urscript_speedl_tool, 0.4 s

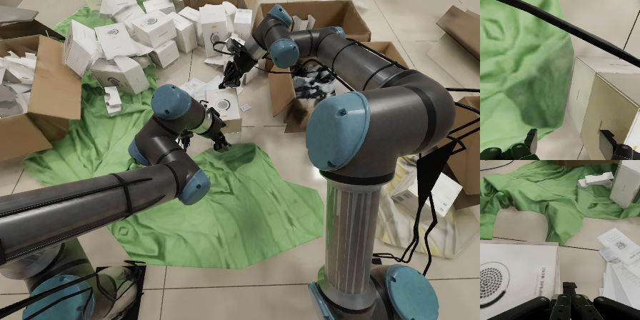R -63 587 626, -63 76 -15, -19 3 98, 0. L -43 605 407, 34 88 31, -25 -23 94, 73. Camera 751, 1 89 46, 100 -1 0

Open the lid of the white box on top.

speedl(in_tool([-0.016, -0.002, -0.018, -0.05, 0.03, -0.02]), a=5) # right
rq_move(255) # right
speedl(in_tool([-0.021, -0.002, 0.023, -0.27, 0.27, 0.13]), a=5) # left
rq_move(41) # left
